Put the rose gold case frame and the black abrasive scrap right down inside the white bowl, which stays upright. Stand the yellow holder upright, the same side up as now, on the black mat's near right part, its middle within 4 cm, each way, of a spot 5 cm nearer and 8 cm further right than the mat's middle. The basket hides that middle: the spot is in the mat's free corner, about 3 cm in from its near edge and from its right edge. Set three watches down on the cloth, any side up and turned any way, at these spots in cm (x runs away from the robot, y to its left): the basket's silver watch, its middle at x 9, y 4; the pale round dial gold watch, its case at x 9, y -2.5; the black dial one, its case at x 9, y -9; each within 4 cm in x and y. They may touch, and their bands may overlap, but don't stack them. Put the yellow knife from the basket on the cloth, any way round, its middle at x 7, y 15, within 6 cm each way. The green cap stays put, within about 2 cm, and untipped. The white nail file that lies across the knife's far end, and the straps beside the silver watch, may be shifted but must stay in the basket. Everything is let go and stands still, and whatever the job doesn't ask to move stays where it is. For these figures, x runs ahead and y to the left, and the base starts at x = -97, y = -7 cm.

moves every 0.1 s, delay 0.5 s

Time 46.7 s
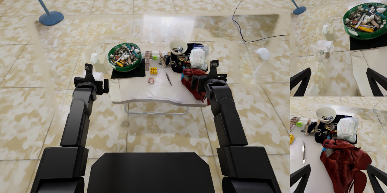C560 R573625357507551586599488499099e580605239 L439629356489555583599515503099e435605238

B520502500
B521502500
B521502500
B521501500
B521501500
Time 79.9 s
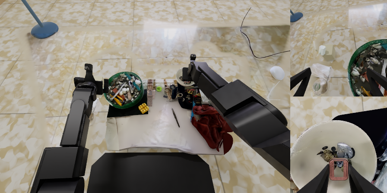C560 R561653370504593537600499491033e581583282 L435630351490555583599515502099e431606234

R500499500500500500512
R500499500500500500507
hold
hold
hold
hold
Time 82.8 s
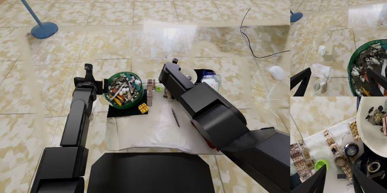C560 R531653360508597524593501463044e558587283 L435630351490555583599515502099e431606234

R502508492
R501506493
R501504496
hold
hold
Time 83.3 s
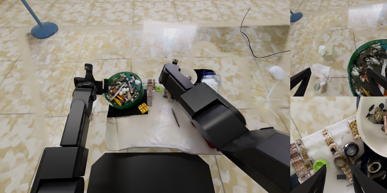C560 R531654359508597524593501463044e558588283 L435630351490555583599515502099e431606234

hold
hold
R499504501500502500500
R499509501500504500500
R498511500498503500500
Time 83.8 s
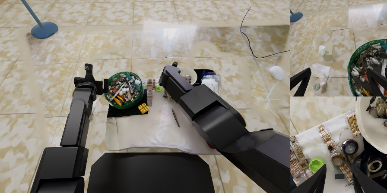C560 R531656357509597522593500463044e557588282 L435630351490555583599515502099e431606234

R499509501
R501504506
R501500508
R500498507
R499498506
R499496507
R499496506
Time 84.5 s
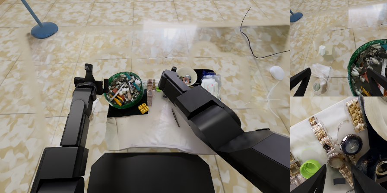C560 R531663355510598520592499460044e554588283 L435630351490555583599515502099e431606234

R499497505
R500497505
R500497505e502494506
R500497505e503494506
R502497504
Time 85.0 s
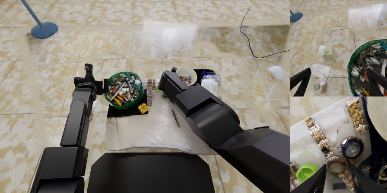C560 R531664356509598520592499460043e554587284 L435630351490555583599515502099e431606234

R502497504
R502497504
R502497504
R502497504
R502497504
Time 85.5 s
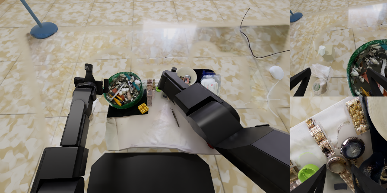C560 R531664356509598520591500459044e554586285 L435630351490555583599515502099e431606234

R502497504501500500495
R502497504501500500495
R501497504501500500492
R501497503501500500492
R501497503501499500492
R501497503501500500492
R501496504501500500492
R500497502500500500492
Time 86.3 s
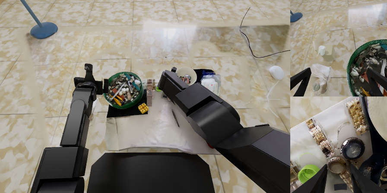C560 R531664356509598520591500459038e554586285 L435630351490555583599515502099e431606234

R500497503501500500495
R500497503501500500495
R500497502500500500506
R500498502
R500497503
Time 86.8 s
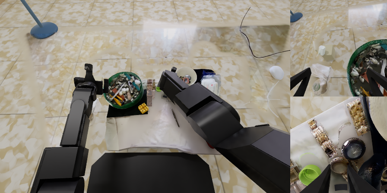C560 R531664356509598520591500459028e554586285 L435630351490555583599515502099e431606234

R500498502
hold
hold
hold
hold
hold
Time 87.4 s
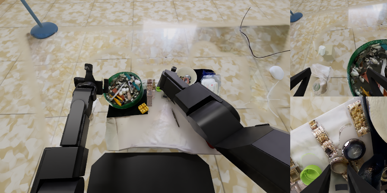C560 R531664357509597521591501459027e554586285 L435630351490555583599515502099e431606234

R501490500
R500480500
R499464504503498500500
R499456504504498500500
R494460490504498500500
R488465478504498500500
R478481460504498501500
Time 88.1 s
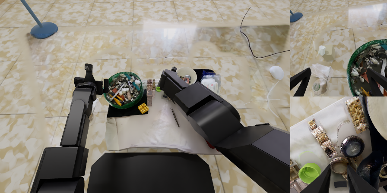C560 R530661356509598517591500458027e555586285 L435630351490555583599515502099e431606234

R474495447503498501500
R470503436501497501500
R471502433502497501500
R471499436502498501500
R471498437502498502500
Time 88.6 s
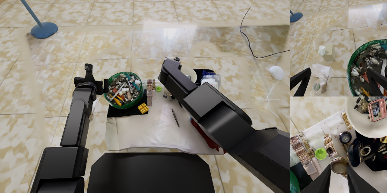C560 R529643351511597520590499457027e562589280 L435630351490555583599515502099e431606234

R474499444502498502500
R477500448
R483506459
R486512468e485517457
R491521477e481517453
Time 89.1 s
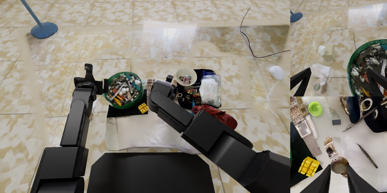C560 R516644321512597522590499457027e562598266 L435630351490555583599515502099e431606234

R491527482497502503500
R497527492498502501500
R503527496498502500500
R500524492497502501500
R499523487496502500500e489504481
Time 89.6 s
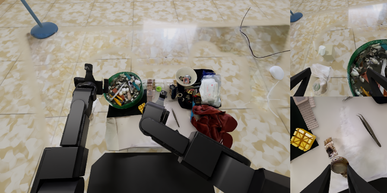C560 R510649305511596525592500460027e559603255 L435630351490555583599515502099e431606234

R499518488497501500500
R499514490
R500509490
R499506491
R498504491
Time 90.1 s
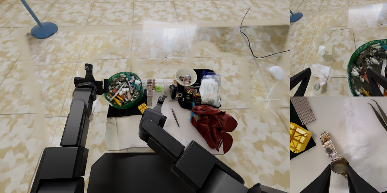C560 R509659305510596525591501459027e554607245 L435630351490555583599515502099e431606234

R498504491
R498504491
R498504491
R498503493
R500501497
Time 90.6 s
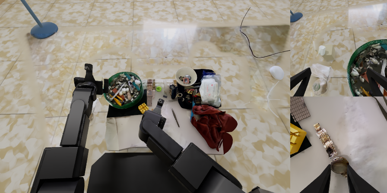C560 R509661305511596525591500459027e552607243 L435630351490555583599515502099e431606234

hold
hold
R500500499500501500514 L508501501496499499460
R500500499500500500511 L515503502492497498460
R499500499500500500506 L533502508488495495460
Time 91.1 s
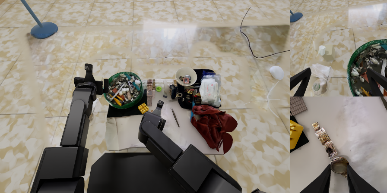C560 R509662303510597523591500459027e552607242 L435630351490555583599515502099e431606234

L550500513484494492480
R500490500 L561500516480493490500
R501480501 L563503514477493490500
R508474523502497500500 L561505514478493491500
R516473542503496501500 L558506513479493491500e530482549
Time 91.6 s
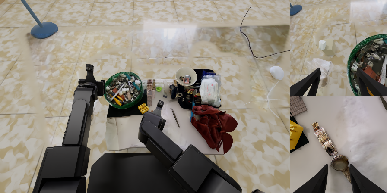C560 R509662303510597523591500458038e552607242 L438633350486566574599514506048e436606238

R528476567505497499500 L550508510480495492500e520480545
R531482574503496500500 L542507509483497495500
R533489570500497499500 L533511506487497496500
R539494566500498497500 L528516504490498497500
R535495558499499498500 L513517500493498498500e498491516
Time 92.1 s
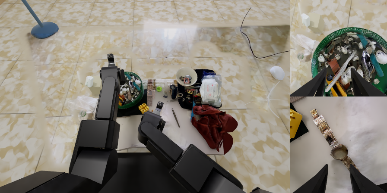C560 R509658304508598517592499460038e554606247 L465635354491591540598501520043e455603257

R532495551499500498500 L505514500497500499500e490494510
R526500541500500498500 L496505503500502503500
R522506531500500497500 L492500503
R516510516 L496497504
R510510508 L497496504e489496507
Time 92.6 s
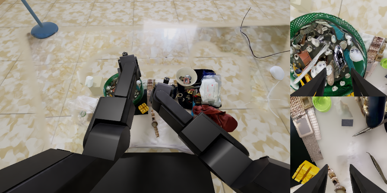C560 R520654334503599517595502469038e560598266 L480641356498598519596497527043e462596271

R503503506 L498496504e489496507
R500497507 L492496506502501504500
R500493508 L497497503
R501493508
R501493509
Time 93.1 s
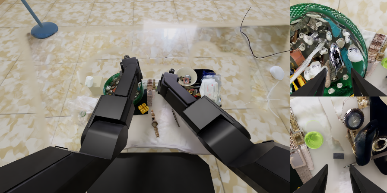C560 R528658345506599516595499470038e561593275 L481643355498598519597497526043e460595272

R501493509
R501494507
R500496504
hold
hold
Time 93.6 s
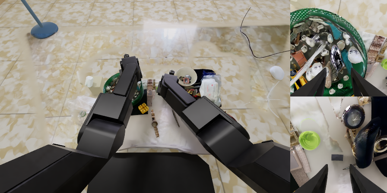C560 R528659344506599515595499470038e561593275 L479642357495598520597500525043e458595274

hold
hold
R500503501500501500500 L498506500
R500508502500503500500 L496513500
R499511500 L496516499
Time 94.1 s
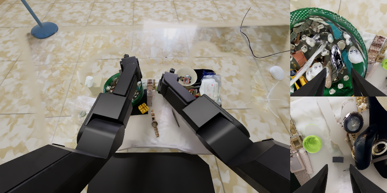C560 R528658346506598516595499469038e560593276 L479643356495598520597500525043e458594274

R499511498 L497516498e493497505
R501509498 L499512499e493496506
R502508499 L495508502
R500505500 L499505501
R499504499 L502504500
R499503500 L502504500
R500502499 L502503500e496496505
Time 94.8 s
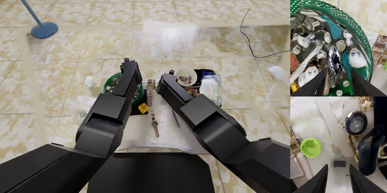C560 R528662347506598517594500467038e558593276 L479649356495598520597499525043e457594274

R500502499 L503502500e494496506
Re503496504 L498500502
Re504496504
R504499502
R507499502
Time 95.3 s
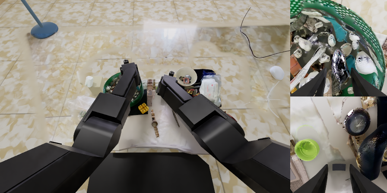C560 R528664347506598516594500467038e557592277 L479652356497598519597498526043e455594275

R507500500
R507501500
R505500500
R502500500
hold
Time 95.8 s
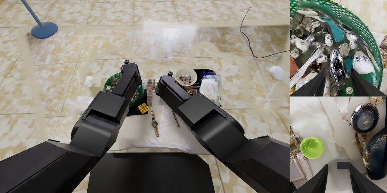C560 R525664347504599516594502467038e557592278 L479652357495598520597500525043e454593276

hold
hold
hold
hold
R500500500
